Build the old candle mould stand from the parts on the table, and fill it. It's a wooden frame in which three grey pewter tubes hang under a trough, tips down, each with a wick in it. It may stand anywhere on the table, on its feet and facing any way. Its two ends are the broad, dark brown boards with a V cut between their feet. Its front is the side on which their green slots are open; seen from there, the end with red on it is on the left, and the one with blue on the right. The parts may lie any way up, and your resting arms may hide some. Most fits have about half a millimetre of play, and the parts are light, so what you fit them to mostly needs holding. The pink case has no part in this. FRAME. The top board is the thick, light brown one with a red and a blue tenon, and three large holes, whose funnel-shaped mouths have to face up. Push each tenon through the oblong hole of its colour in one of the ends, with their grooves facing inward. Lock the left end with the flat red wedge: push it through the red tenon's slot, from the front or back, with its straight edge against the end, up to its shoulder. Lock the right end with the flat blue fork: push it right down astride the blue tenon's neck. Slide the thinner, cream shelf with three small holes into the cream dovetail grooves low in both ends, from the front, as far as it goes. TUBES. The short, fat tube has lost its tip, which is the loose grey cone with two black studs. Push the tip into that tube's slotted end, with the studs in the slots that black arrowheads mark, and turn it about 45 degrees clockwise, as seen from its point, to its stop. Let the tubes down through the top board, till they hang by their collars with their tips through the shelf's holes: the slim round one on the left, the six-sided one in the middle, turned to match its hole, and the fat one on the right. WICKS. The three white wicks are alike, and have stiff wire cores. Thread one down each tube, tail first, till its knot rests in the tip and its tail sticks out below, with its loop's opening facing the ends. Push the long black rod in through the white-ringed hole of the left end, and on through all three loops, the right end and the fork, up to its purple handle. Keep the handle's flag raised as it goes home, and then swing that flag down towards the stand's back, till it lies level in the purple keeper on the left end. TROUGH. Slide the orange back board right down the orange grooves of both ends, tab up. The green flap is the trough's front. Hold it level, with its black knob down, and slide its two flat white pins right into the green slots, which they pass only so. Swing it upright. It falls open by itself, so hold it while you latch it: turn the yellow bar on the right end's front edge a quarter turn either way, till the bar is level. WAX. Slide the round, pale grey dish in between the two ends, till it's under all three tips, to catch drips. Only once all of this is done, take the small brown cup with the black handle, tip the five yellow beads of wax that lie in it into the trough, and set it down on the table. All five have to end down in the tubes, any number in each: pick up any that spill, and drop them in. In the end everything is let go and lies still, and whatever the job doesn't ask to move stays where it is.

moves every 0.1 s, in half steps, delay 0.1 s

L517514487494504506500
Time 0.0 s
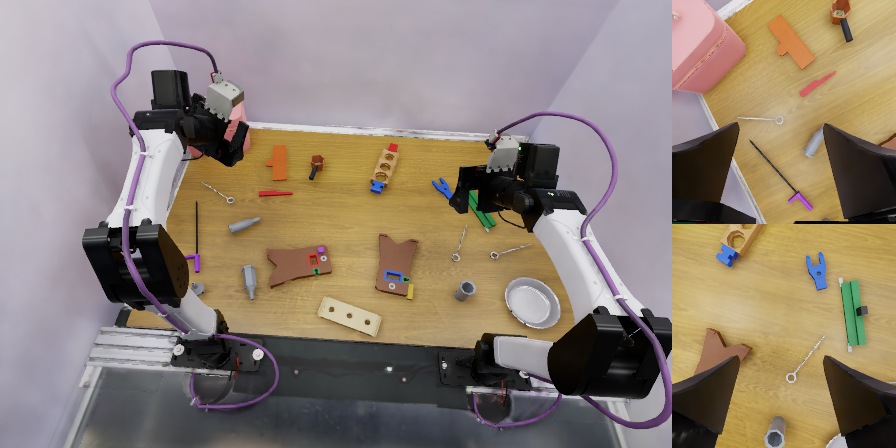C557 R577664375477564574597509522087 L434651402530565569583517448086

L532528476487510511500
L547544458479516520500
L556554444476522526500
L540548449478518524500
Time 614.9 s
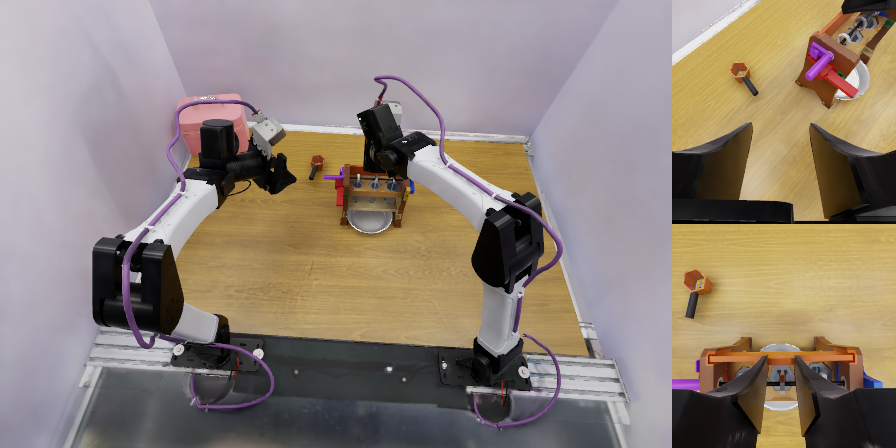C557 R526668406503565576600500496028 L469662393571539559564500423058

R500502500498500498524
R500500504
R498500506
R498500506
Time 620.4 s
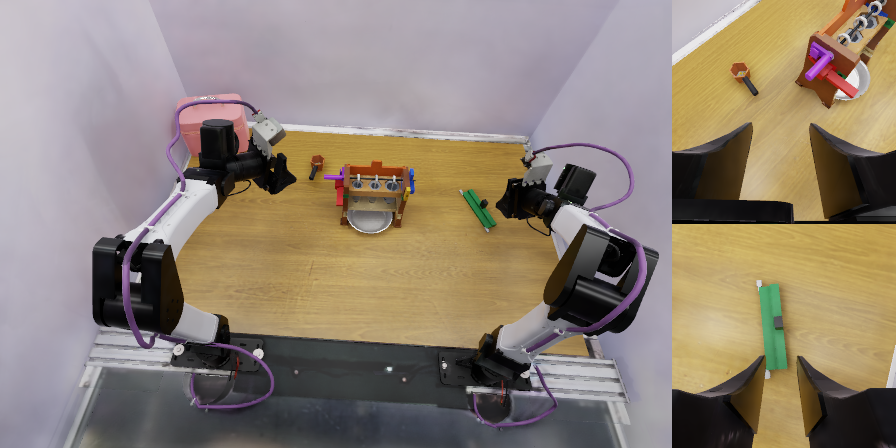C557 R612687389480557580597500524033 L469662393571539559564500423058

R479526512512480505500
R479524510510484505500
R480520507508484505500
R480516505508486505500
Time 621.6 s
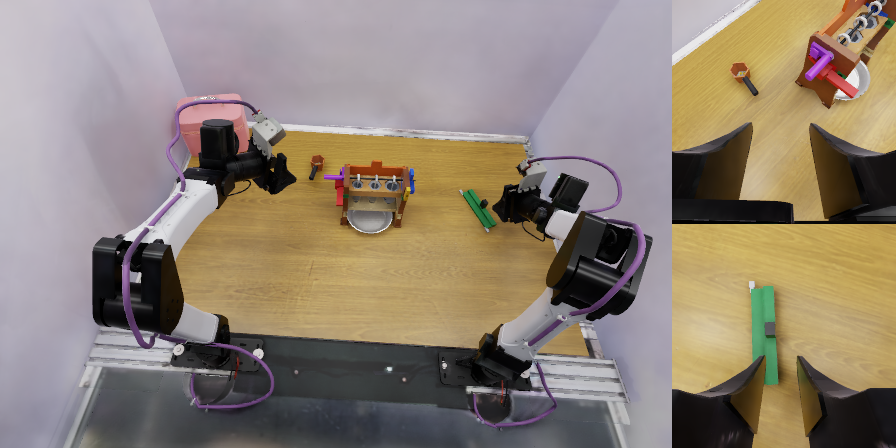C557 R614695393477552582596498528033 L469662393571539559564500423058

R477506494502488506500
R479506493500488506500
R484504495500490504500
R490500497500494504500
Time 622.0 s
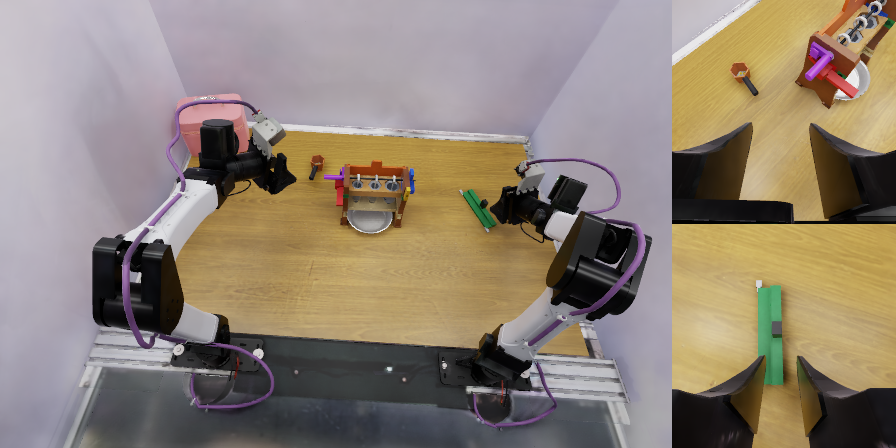C557 R612695392473551582595499532033 L469662393571539559564500423058

R494500498
hold
hold
hold
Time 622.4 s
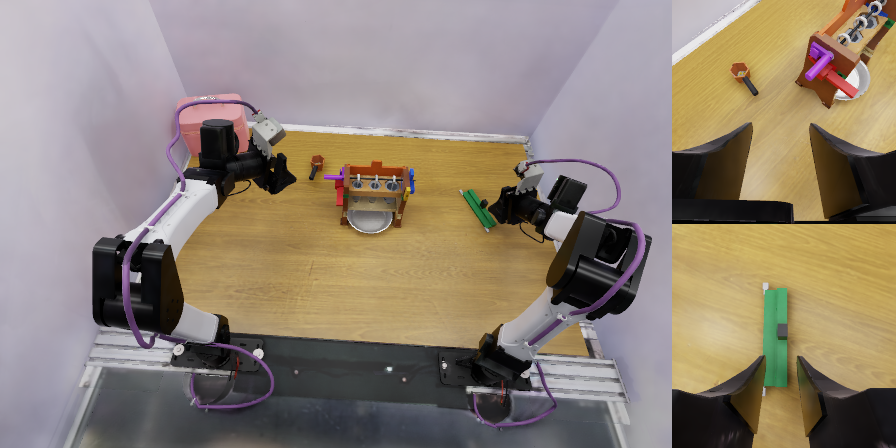C557 R610695393471550582594500534033 L469662393571539559564500423058

R502502498
hold
hold
hold
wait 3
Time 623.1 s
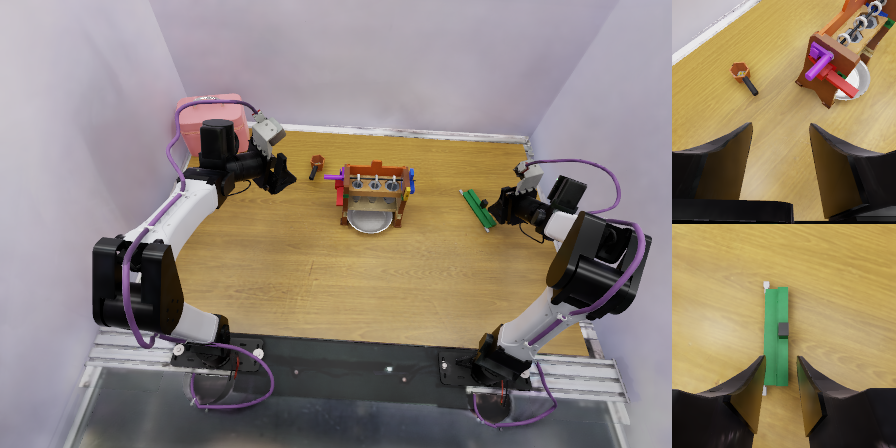C557 R610695392470550581594500534033 L469662393571539559564500423058

hold
R499506510
R495514518
R494520527
R495518534
R495510540508502495500
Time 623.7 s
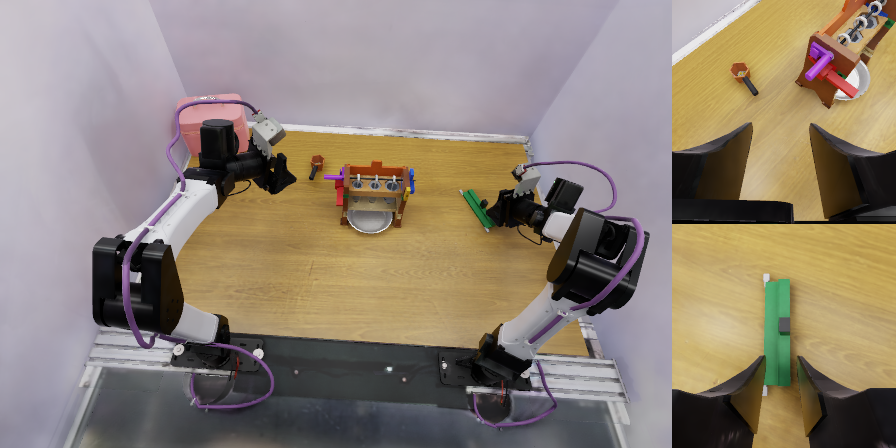C557 R610700392470553579594504534033 L469662393571539559564500423058

R495500546510502493500
R499492544512502493500
R501488542512504493500
R503484542512504493500
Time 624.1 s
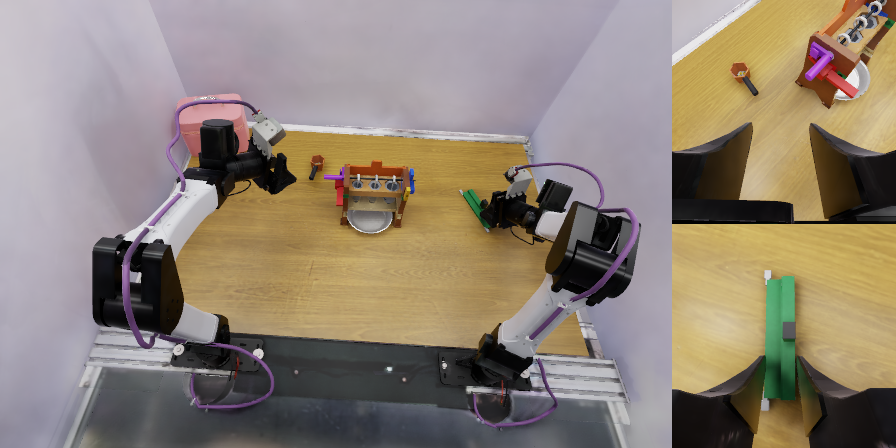C557 R608704394469554578594505534033 L469662393571539559564500423058

R503482542512504493500
R503484542512502493500
R503486540510502493500
R503484538510502493500
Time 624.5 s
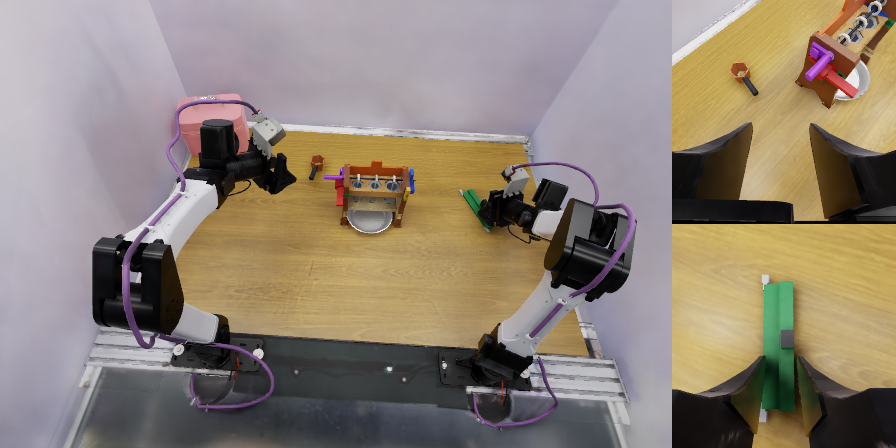C557 R608706397470553579594504533033 L469662393571539559564500423058

R502482534510502493500
R502478530512502495500
R504478528510502495500
R504478528510502495500
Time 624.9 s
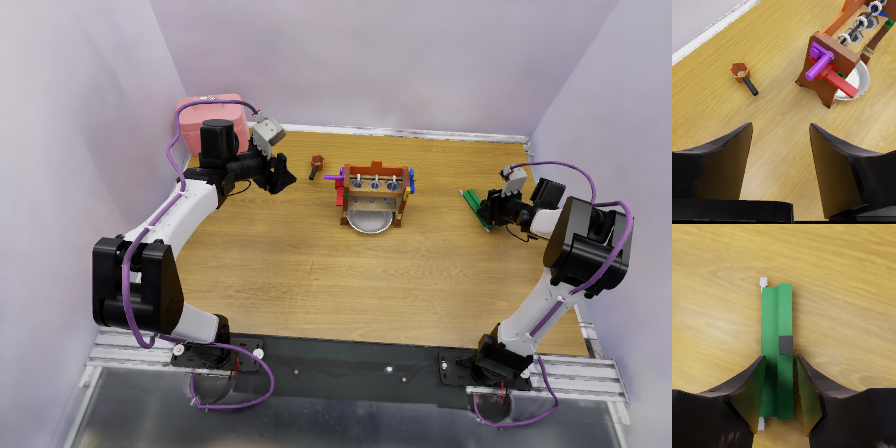C557 R608706398470553579594503533033 L469662393571539559564500423058

R502478526510502495500
R502478526510502495500
R502480522510502495500
R503484516506500496467
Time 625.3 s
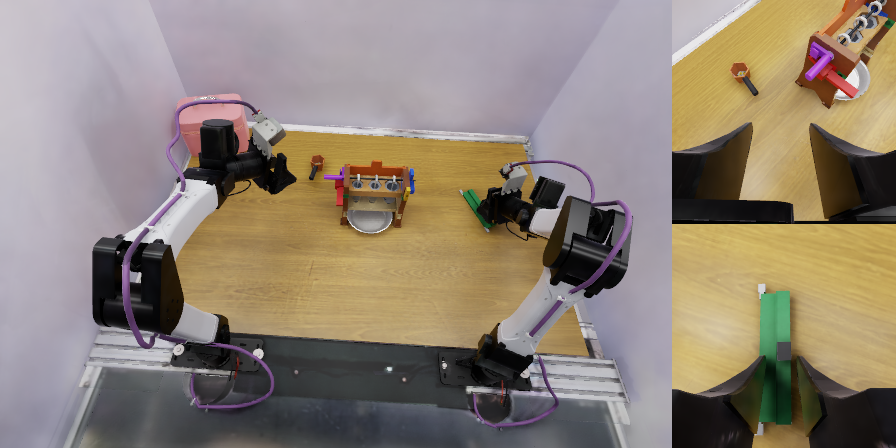C557 R608705400471552580594502533033 L469662393571539559564500423058

R503492508504500498467
R502496502500500500479
R500502498500500500489
R500502498498500500489
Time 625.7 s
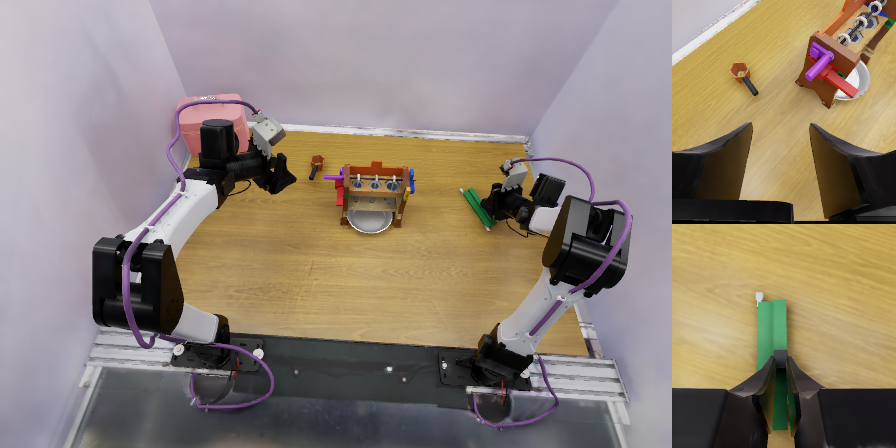C557 R608704401472550582595500533012 L469662393571539559564500423058

R500502498498500500489
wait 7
R500478498 L500500500500500500475
R502454498 L500500500500500500475
R483434483504492496490 L500500500500500500482
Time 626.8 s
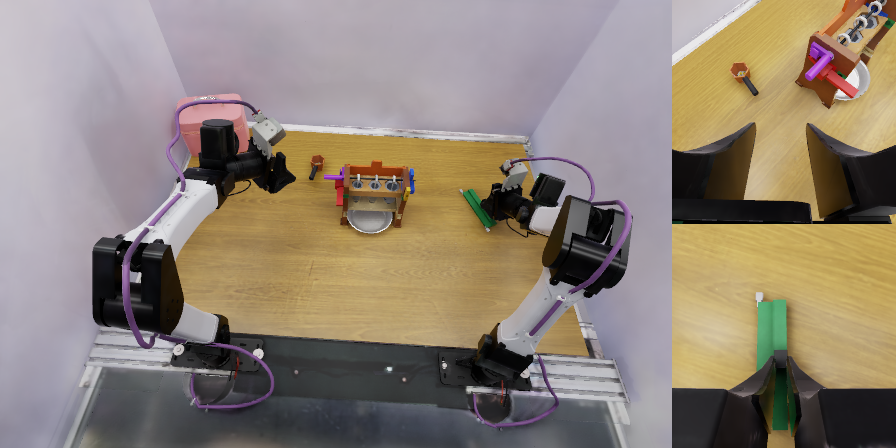C557 R608704401472551581595500533012 L469662393571539559564500423052

R464420469509484489490
R461426467513482489490
R444450450513474485490 L515504491494506500500
R433484433509466485490 L529508480490512501500
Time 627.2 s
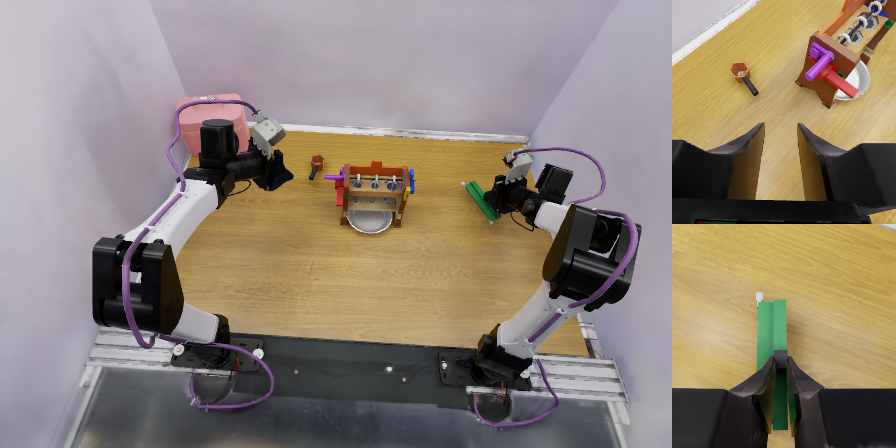C557 R606692400471549582593495536012 L469662393571539559564500423034

R433506429505468488490 L534508477488516501500
R427498429511464485490 L548512466480522501500
R425488431515460483490 L557516458474530500500
R431486439515464485490 L555518456474530500500
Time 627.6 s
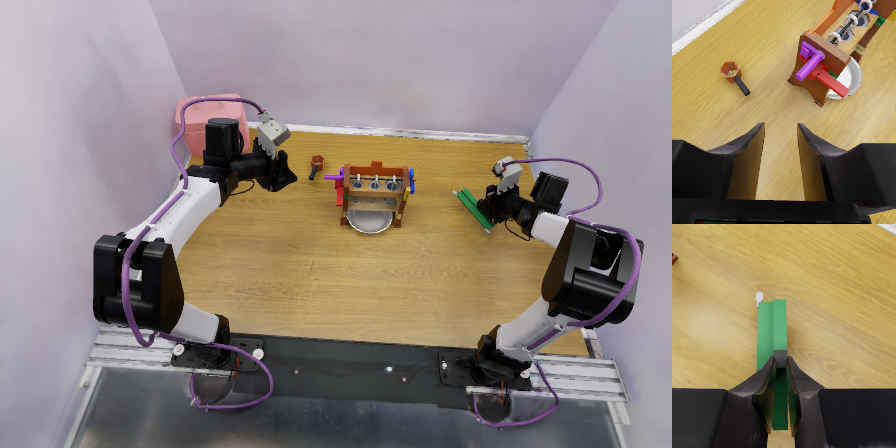C557 R598692391464550579587488547012 L473662391573542554561497420034

R427484437517462485490 L558520446472534500500
R425488431517460485490 L562522439470536500500
R431496433513464487490 L556516442472534500500
R427496429513462485490 L560516439472536500500
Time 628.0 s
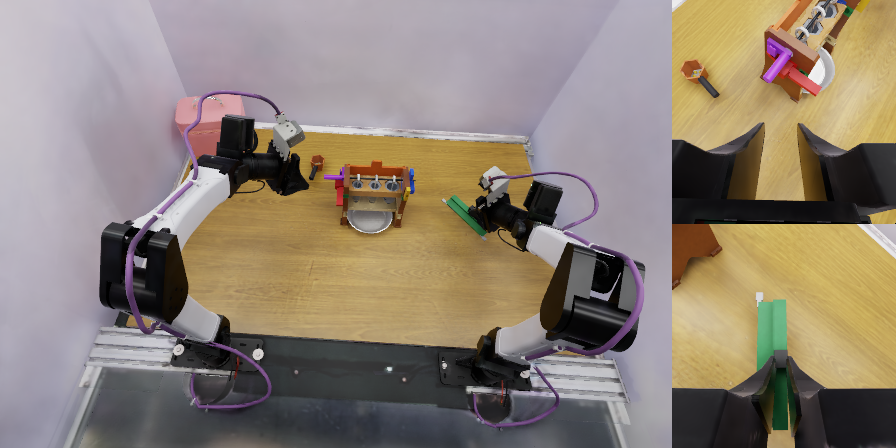C557 R588689383456547577578477558012 L481664386579548539550488414034

R427496429515460485490 L559518435468538500500
R431502431511464487490 L554514440472536498500
R428502427511462487490 L557516436470538498500
R426502427511462485490 L557516430468538498500
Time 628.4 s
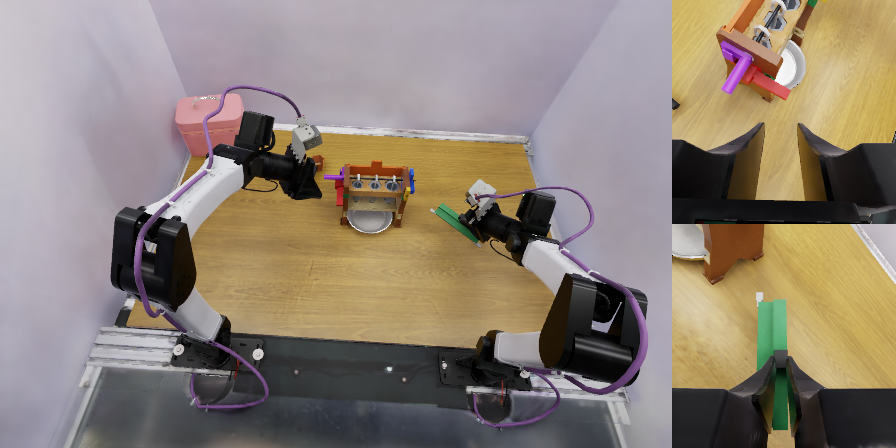C557 R579686376449546573566466567012 L489666381582552522538478410034

R431508431509464487490 L551510436472534498500
R428508425509464487490 L555510434470536498500
R428510423509462485490 L555510430466536497500
R436514426505466488490 L550506438470534496500
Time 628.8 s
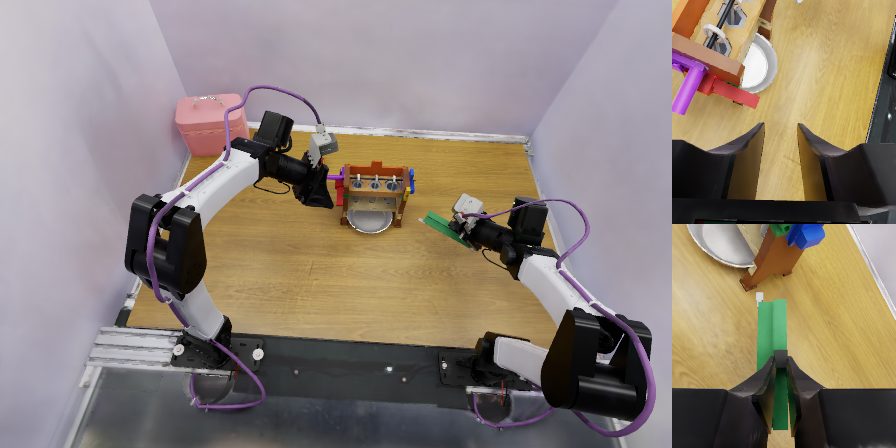C557 R570684368442545568552456574012 L497668375584554505526468409034

R434514425507466485490 L553510432466536497500
R436518424505466486490 L553508428466538497500
R443524428503470486490 L547504434468534496500
R445524428505470484490 L551504428466536497500
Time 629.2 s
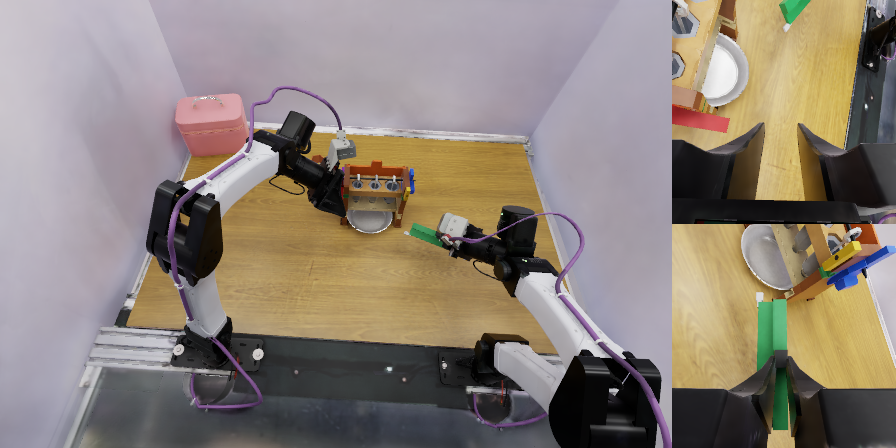C557 R559681359433544560535448578012 L505671369583555487514457411034

R449526428505472480490 L549502424464536497500
R455530435503476482490 L543498433468532496500
R455528433503474480490 L547500428464534497500
R457530433505476480490 L547500424462534497500
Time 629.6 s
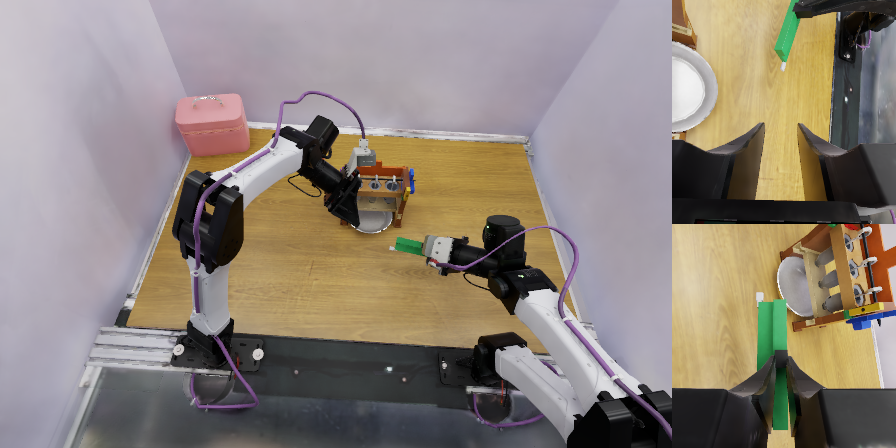C557 R549679350427546551518440578012 L513673363579553469502448415034

R461530439503478480490 L541498433464532495500
R463528433505476480490 L541510427462530497500
R469528438507478479490 L535516427462528497500
R474528442507480479490 L531516436464524497500
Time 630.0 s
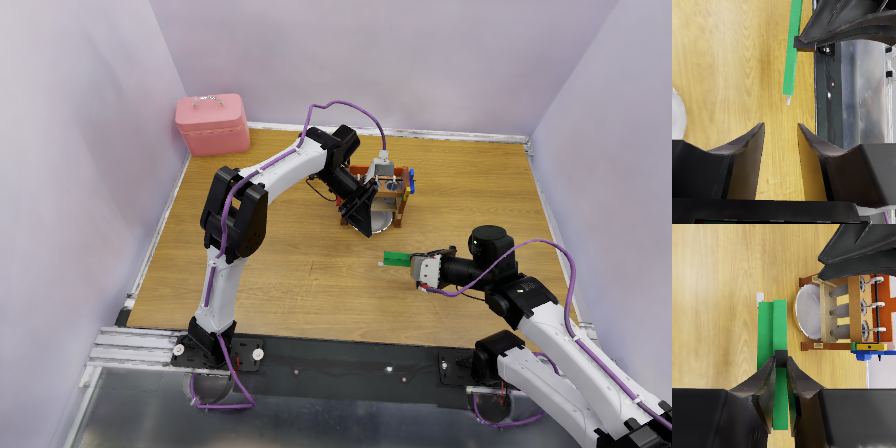C557 R541678341424548544504436576012 L520675357574550454492439421034

R489530461503488484490 L526520444469518494500
R507532483499500488490 L519520453477512494500
R514532499497504492490 L513516461483506493500
R512528499498504494490 L510512467485504493500
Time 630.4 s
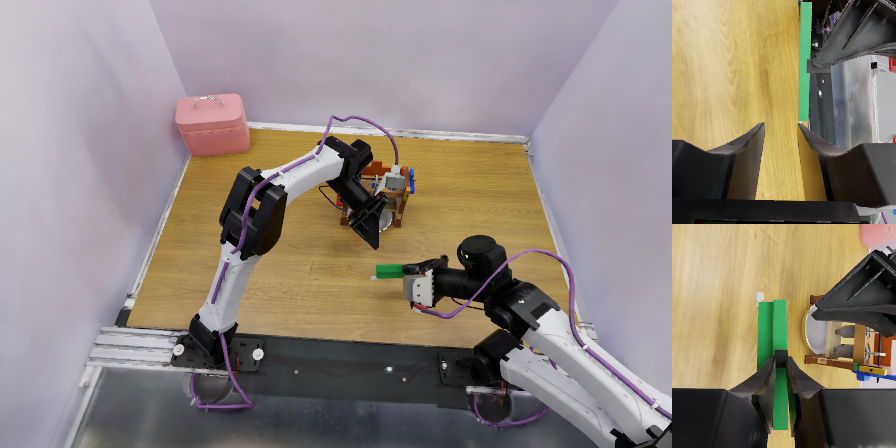C557 R536678334423551538492433574012 L524681351568546443486432428034

R510526497498502494490 L514508469485502493500
R510526497 L518496471487502493500
R508522497 L518494467486502495500
R504512500 L517490465486502495500
